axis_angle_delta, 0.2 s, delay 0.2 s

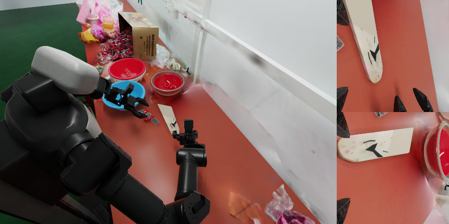R 530 -156 101, 61 56 -56, 68 -73 0, 91. L 469 88 155, 52 -63 -58, -77 -64 0, 91. Camera -18 -500 966, 51 44 -73, 65 -76 0

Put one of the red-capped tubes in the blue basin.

right position: 0.0 0.0 0.0; rotation: -0.74 0.57 0.34 0.1; gripper: 9.2
left position: -0.1 -5.8 -6.8; rotation: 0.37 0.20 -0.91 19.4; gripper: 9.2
